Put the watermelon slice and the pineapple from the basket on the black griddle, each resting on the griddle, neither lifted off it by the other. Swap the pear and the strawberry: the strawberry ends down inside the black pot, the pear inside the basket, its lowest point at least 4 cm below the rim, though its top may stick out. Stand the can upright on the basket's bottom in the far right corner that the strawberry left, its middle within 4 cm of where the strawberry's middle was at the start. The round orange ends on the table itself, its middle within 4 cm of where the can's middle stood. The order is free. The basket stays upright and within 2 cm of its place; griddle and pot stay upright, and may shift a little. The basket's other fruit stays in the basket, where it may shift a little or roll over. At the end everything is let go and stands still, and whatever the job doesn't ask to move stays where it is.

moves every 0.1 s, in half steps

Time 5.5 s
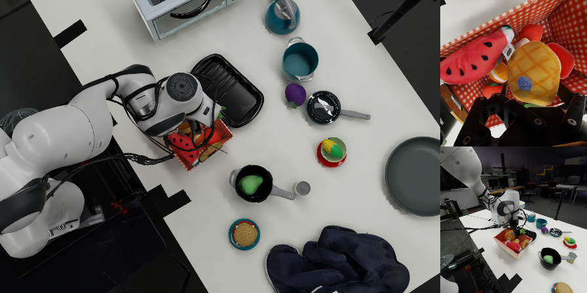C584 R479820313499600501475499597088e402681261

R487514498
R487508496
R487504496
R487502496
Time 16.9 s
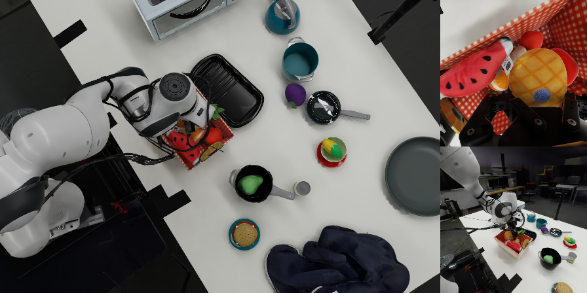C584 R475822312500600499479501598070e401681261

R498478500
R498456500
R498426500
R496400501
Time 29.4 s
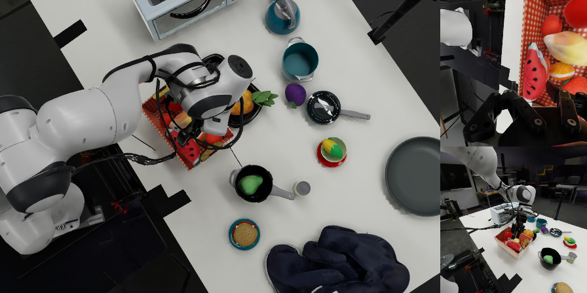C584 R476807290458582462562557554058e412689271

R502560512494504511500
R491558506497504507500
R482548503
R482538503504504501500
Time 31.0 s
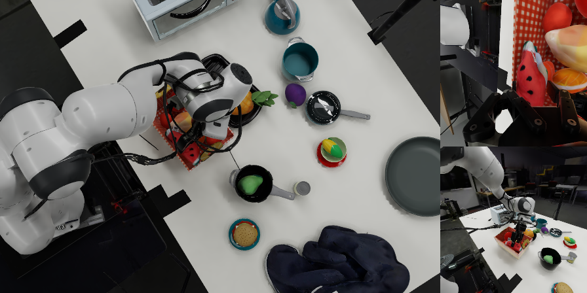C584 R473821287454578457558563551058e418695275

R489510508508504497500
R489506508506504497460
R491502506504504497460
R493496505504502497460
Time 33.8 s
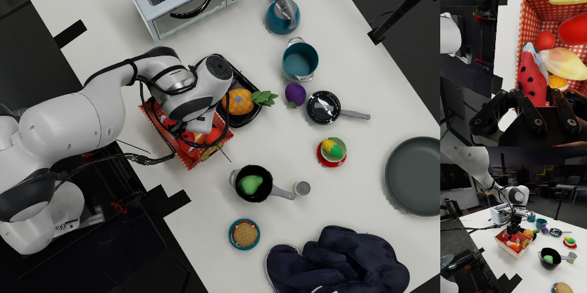C584 R470809297466589470565545561039e405684266

R528444564513474494490
R544454571515470493490
R555462577515468493490
R562464584515466493490
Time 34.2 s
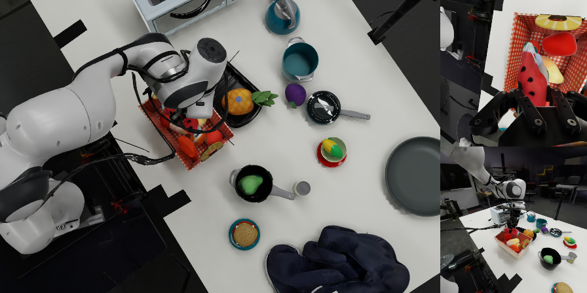C584 R473803307474593474560537571039e403683266

R551474566511474496490
R555484569511472496490
R560492574511470496490
R567496585513468495490
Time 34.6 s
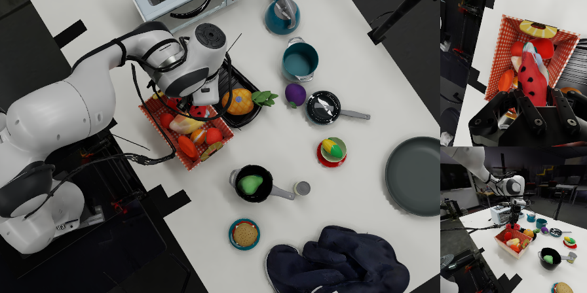C584 R479801317480595478552529580039e404684268

R555498569509474496490
R556508571509474496490
R559516575511470496490
R565522586513468495490
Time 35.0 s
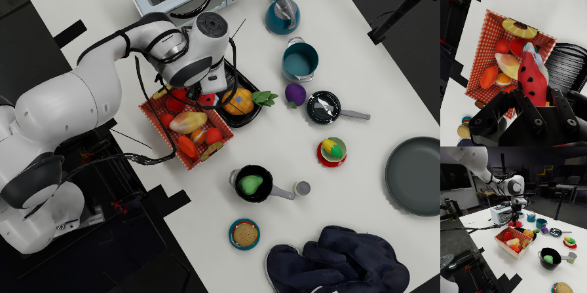C584 R485802326486597482544522587039e407686271

R555518567509474496490
R552532564509472496490
R552544564511470496490
R555556567515466493490
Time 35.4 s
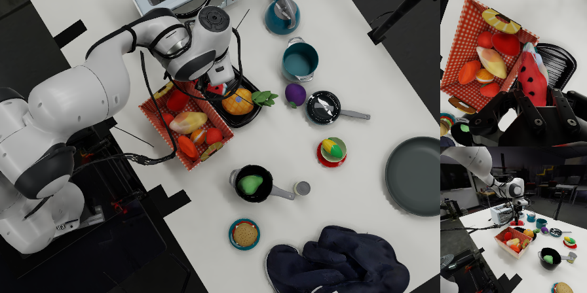C584 R489806334490599486537516592039e410689275

R544546553509474496490
R540556541509472496490
R537566536511470496490
R537578534515468493490
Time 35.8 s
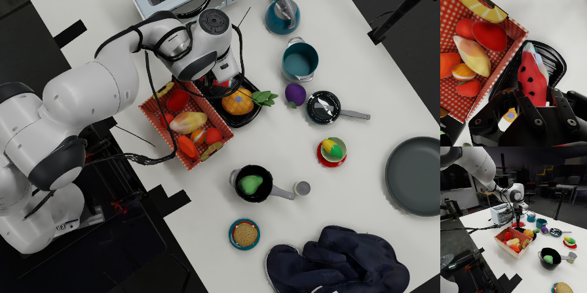C584 R494816341496600493525508596039e414694279

R529564525511474496490
R521564514508476497490
R516556509508478497490
R514552508508478497490
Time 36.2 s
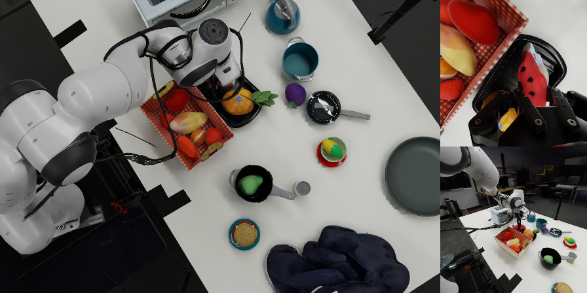C584 R496825344499600497518503598039e418697281

R511546504506480497490
R508538501504484499490
R508532501502486500490
R509526502500488500490
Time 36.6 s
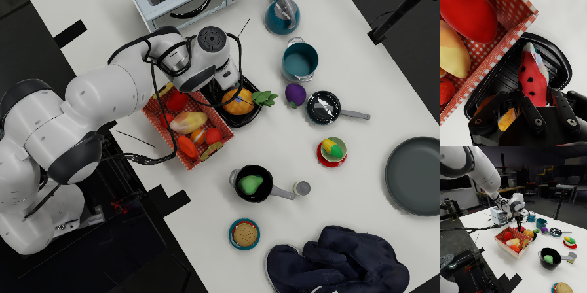C584 R496832344500600500514500599039e420699281

R509520502500490500490
R509518502498490500490
R511518502498490500490
R511520502498492500490
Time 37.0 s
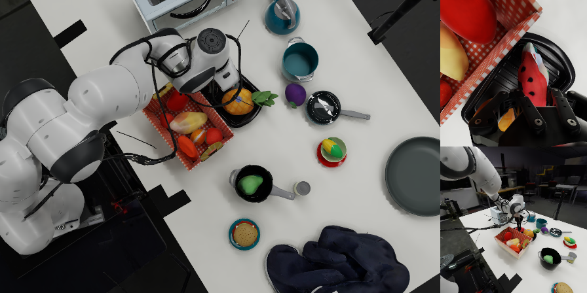C584 R496834344500600500513500599039e420700282

R511520502498492500490
R511516502498492500490
R511510502498492500490
R511508502498492500490
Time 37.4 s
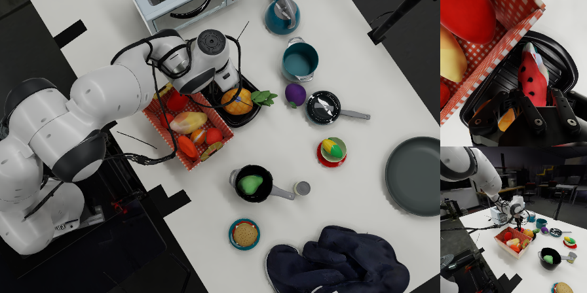C584 R496836344500600500513500599039e421701283

R511506502498492500490
R511506504498492500490
R511504502498494500490
R511502502
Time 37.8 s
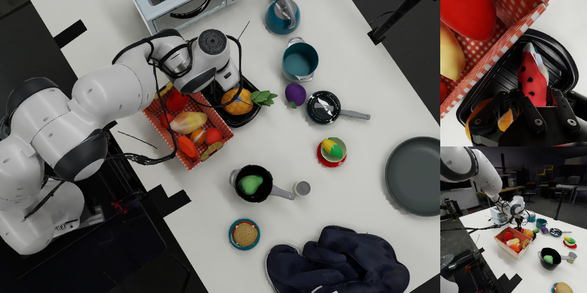C584 R497837344500600500510500599039e422702283

R508500499
R504498497
R499498496
R495498497
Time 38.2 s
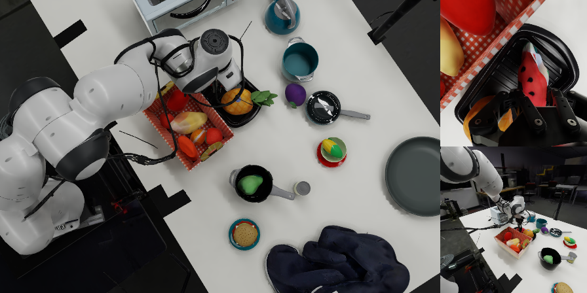C584 R498837344500600500509500600039e422703283

R496498499
R496498499
R496498501
R496498501
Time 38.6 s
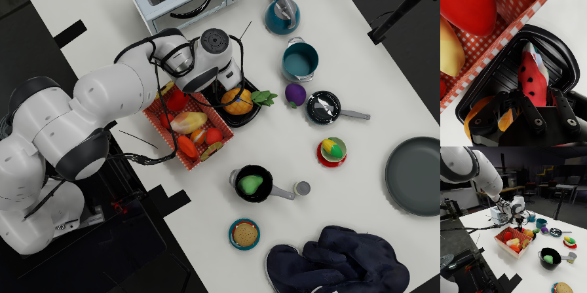C584 R498837344500600499509501600039e422703284

hold
hold
hold
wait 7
R500496498500500500526
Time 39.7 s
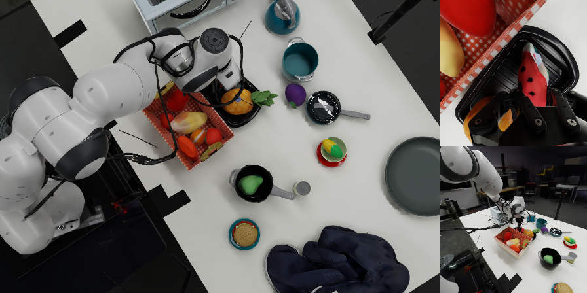C584 R497837344500600499509501600039e422703284

R500496498500500500526
R500496498500500500526
R500496498500500500518
R498478498500500500509
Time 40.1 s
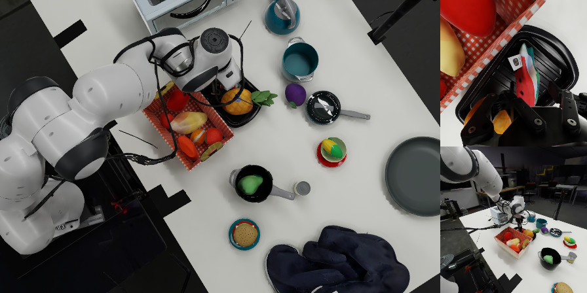C584 R498836344500600499509501600065e421702283

R498460498
R499428496500494500500
R499404494500488500500
R505382473500474500500
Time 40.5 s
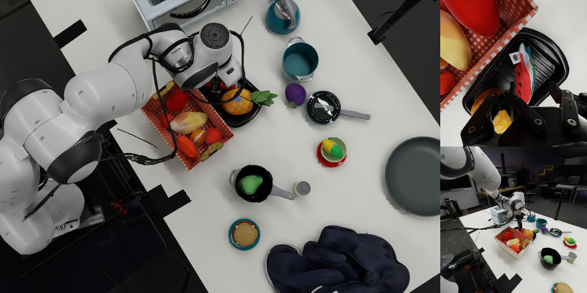C584 R498827344500600499507501600065e419698281

R511368451502464500500
R523380414502458500500
R530396385500456500500
R527430379500458500500
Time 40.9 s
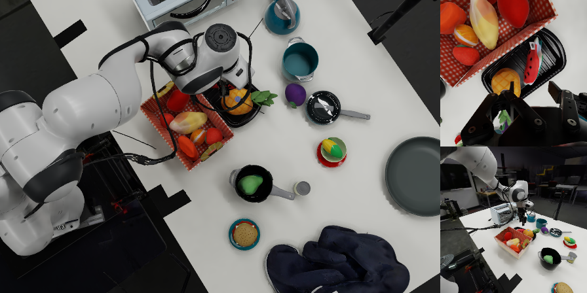C584 R502808334500600500489500599065e414690273

R524458386500462500500
R520478397500464500500
R511492429500474500500
R514496430500474500500
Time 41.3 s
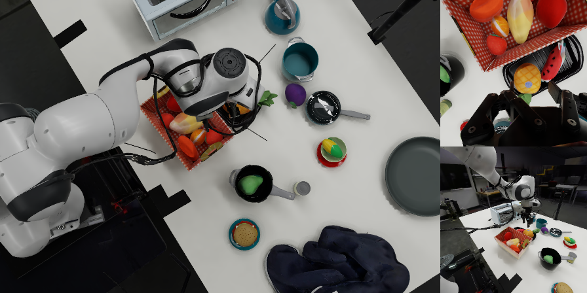C584 R506804320500600499475501597065e412687266

R517498426502474500500
R522498412502470500500
R519498427502476500500
R521500425502476500500
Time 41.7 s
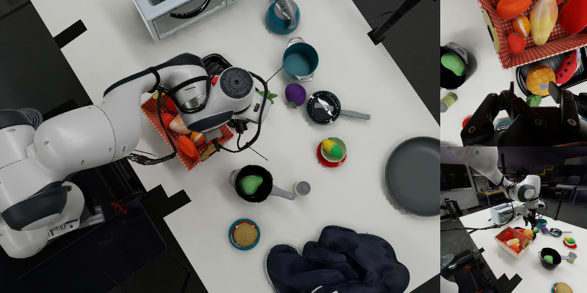C584 R509803308499600499463501593065e411686262

R521504425502474498500
R525506416502472498500
R522506431502478498500
R525508428504476497500
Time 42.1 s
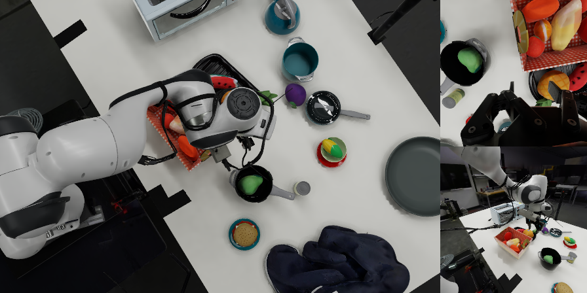C584 R512804298498600498455501589065e412685260

R527512428504474497500
R529514417504470497500
R526512434503476495500
R530516431503476495500
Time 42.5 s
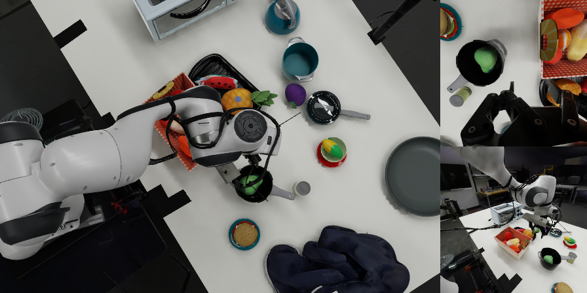C584 R514804287497600499445500583065e413685257

R534520429503474495500
R538524420503472493500
R535524435503478493500
R537528438503478493500
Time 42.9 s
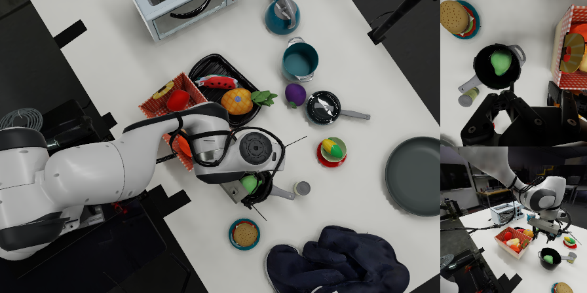C584 R517806274497600499435499576065e414685254

R535530447503478493500
R536530451503480493500
R536528453501482494500
R533526459501484494500
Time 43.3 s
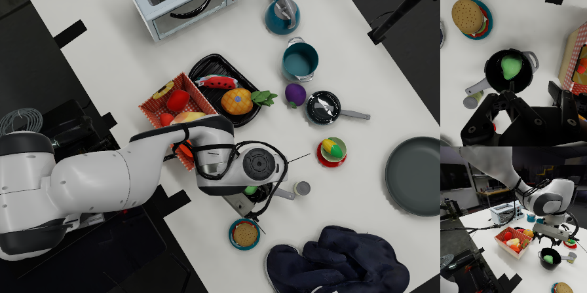C584 R519808268497600499430499571065e415686252

R531520472501486494500
R532518478501488494500
R533518480501490494500
R533518480501490494500
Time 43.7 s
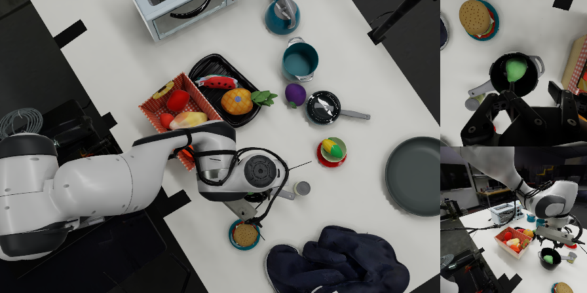C584 R519809264497600499427499568065e416686251

R535518479503490493500
R535518479503490493500
R535516479501492494500
R534516486501494494500
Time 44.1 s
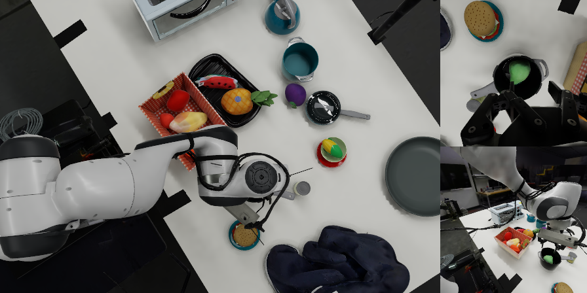C584 R520810261497600499424498566065e417687251

R533514492501494494500
R532512496501496494500
R532512496501496494500
R532512496501496494500
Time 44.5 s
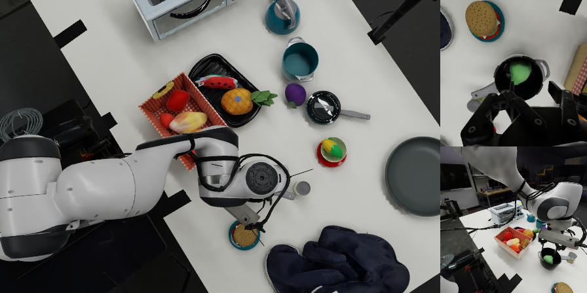C584 R520810261498600499424499565065e418687251

R532512496501496494500
R526512497
R518510499
R509504502
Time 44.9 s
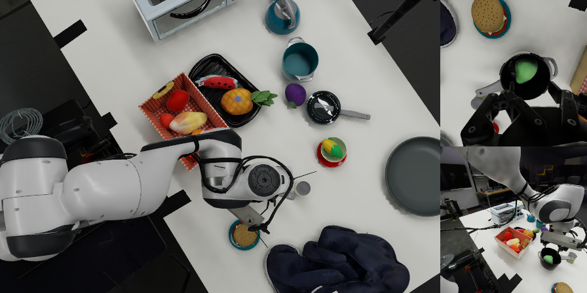C584 R524812260500600499423500564065e419688251

R503500504
R499496504
R496496503
R496496501
